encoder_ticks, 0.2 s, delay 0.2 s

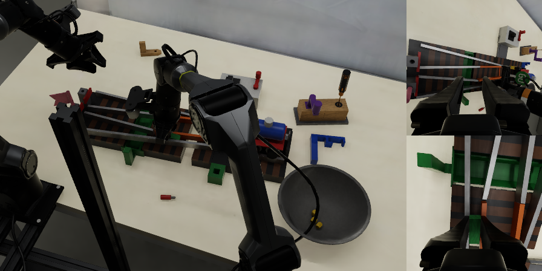R joints 46 124 -92 8 57 -59, 272 66 63, -3 13 -99, 97 24 0, 15. L joints 13 76 -53 -37 60 9, 291 247 207, 40 -43 -81, 28 -78 56, 28. Camera -360 -317 960, 57 25 -78, 40 -92 0
2568,3464,1001,2142,2696,1382,15,2192,2918,1439,1625,2731,2145,28

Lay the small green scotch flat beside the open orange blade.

2567,3463,1002,2145,2694,1380,30,2192,2918,1439,1625,2731,2145,28
